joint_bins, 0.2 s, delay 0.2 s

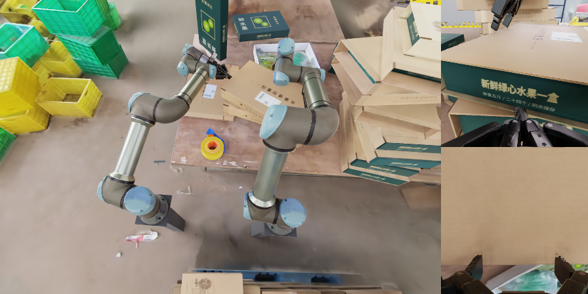R joints 83 -62 78 -132 -102 -335, 780 -348 522, 38 -25 -89, 55 83 0, 88. L joints 74 -24 33 -102 -156 -93, 812 -23 460, -25 -88 -41, -96 27 1, 1. Camera -170 -31 1363, 47 3 -88, 7 -100 0

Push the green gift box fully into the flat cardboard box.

128 128 128 127 128 128 254 127 127 130 125 128 126 1
